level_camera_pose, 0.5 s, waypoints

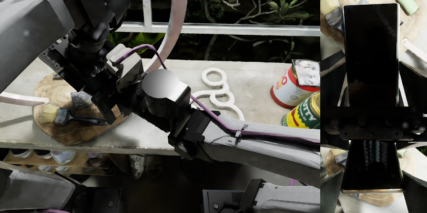R -132 371 257, -82 8 57, 57 0 82, 86. L -178 359 292, -49 81 33, 57 1 82, 81. Camera 586, -1 87 49, 100 1 0
R467593314418508557557500582086 L455590323451581533557501582081

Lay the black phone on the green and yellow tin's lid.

R467591314418508557557500582087 L455590323451581533557501582040
